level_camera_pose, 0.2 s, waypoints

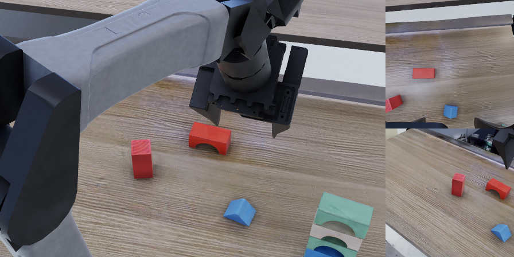R 68 604 527, 18 88 44, 95 -4 -31, 73. Camera 764, 0 76 65, 100 0 0
R517651382518588544595496469073

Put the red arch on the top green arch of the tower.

R509664396516588544595499468073
